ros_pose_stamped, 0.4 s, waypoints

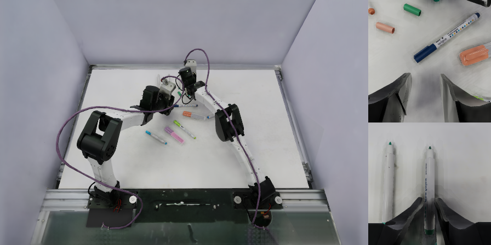R 626 -19 24, 84 1 -54, 1 -100 1, 11. L 443 84 73, 69 -49 -54, -57 -82 2, 40. Camera -164 13 954, 50 -1 -87, 0 -100 1
right_pose: {position: {x: 0.6265, y: -0.0190, z: 0.0238}, orientation: {x: -0.878, y: -0.007, z: -0.479, w: 0.000}}
right_gripper: {position: 0.0109}
left_pose: {position: {x: 0.4429, y: 0.0839, z: 0.0731}, orientation: {x: 0.838, y: -0.256, z: 0.457, w: 0.152}}
left_gripper: {position: 0.0395}

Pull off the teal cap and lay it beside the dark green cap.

right_pose: {position: {x: 0.6293, y: -0.0258, z: 0.0219}, orientation: {x: -0.880, y: -0.012, z: -0.475, w: 0.000}}
right_gripper: {position: 0.0000}
left_pose: {position: {x: 0.4438, y: 0.0850, z: 0.0814}, orientation: {x: 0.834, y: -0.254, z: 0.464, w: 0.152}}
left_gripper: {position: 0.0403}
